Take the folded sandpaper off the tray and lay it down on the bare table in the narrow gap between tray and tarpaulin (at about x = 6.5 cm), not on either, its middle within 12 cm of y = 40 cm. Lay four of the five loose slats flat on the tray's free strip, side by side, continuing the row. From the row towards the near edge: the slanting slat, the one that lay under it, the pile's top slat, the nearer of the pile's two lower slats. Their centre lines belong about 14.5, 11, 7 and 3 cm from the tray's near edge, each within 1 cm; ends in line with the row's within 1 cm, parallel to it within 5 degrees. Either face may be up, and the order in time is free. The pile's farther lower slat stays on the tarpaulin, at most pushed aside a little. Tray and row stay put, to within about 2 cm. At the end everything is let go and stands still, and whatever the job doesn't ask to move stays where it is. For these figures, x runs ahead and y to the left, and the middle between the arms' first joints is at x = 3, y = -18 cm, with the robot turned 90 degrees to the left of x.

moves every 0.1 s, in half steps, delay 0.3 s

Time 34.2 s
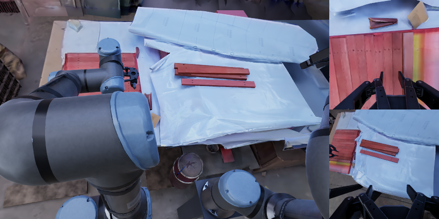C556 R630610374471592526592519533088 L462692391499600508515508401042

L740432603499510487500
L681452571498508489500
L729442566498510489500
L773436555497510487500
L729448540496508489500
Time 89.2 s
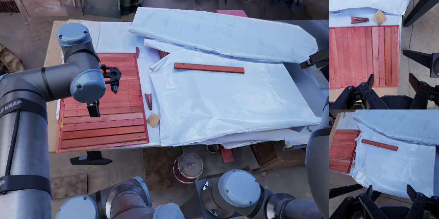C556 R630610374471592526592519533088 L449660352500600500518500402087

done
